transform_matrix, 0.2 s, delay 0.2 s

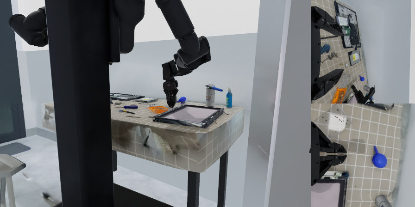R 399 -66 16, 21 3 -98, 14 -99 0, 9. L 266 335 257, 80 -20 -57, -24 -97 0, 108. Camera -715 -698 253, 81 55 -18, 56 -83 0
right matrix: 0.968 0.141 0.209 0.399 0.137 -0.990 0.034 -0.066 0.212 -0.004 -0.977 0.016; gripper: 0.009
left matrix: 0.555 -0.244 0.795 0.266 -0.136 -0.970 -0.202 0.335 0.821 0.004 -0.572 0.257; gripper: 0.108

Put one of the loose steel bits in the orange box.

right matrix: 0.968 0.142 0.209 0.397 0.138 -0.990 0.033 -0.067 0.211 -0.003 -0.977 0.015; gripper: 0.000
